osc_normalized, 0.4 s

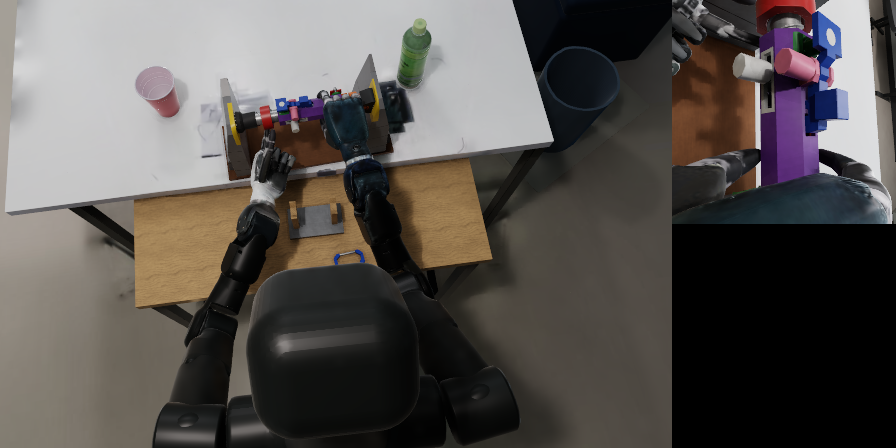R 613 -32 196, 60 51 -62, 71 3 71, 41, tips -20 93 157, -25 154 172, -25 101 110, -42 106 103, -57 111 98. L 591 77 176, 69 -30 66, 72 13 -69, 68, tips 7 82 167, 2 159 184, 26 102 112, 42 102 104, 58 110 101. Camera 7 -12 1219, 32 -2 -95, -11 -99 -1

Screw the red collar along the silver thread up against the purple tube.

[0.000, 0.000, 0.000, 0.000, 0.000, 0.000, 1.00, 0.000, 0.000, 0.000, 0.000, 0.000, 0.000, 0.000, 0.000, 0.000, 0.000, 0.000, 0.000, 0.000, 0.000, 0.000, -0.020, -0.003, 0.041, -0.058, 0.470, 0.025, -0.99, 0.000, 0.000, 0.000, 0.000, 0.000, 0.000, 0.000, 0.000, 0.000, 0.000, 0.000, 0.000, 0.000, 0.000, 0.000]
